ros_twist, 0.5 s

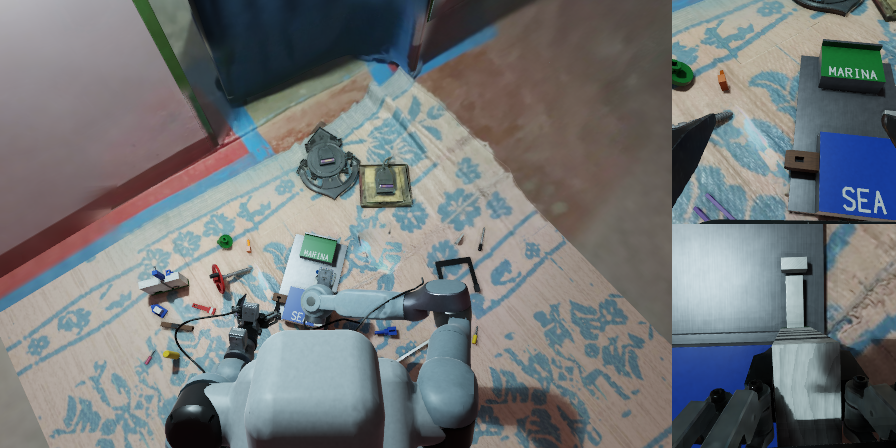R 338 12 73, 25 -6 -97, -21 -98 1, 25. L 300 205 237, 81 -12 -57, -13 -99 3, 101. Camera 48 -24 1555, 35 0 -94, 0 -100 0

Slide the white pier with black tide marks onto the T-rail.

right_twist: {linear: {x: -0.002, y: 0.003, z: -0.006}, angular: {x: 0.01, y: 0.02, z: 0.01}}
right_gripper: {position: 0.021}
left_twist: {linear: {x: 0.000, y: 0.000, z: 0.000}, angular: {x: 0.00, y: 0.00, z: 0.00}}
left_gripper: {position: 0.101}
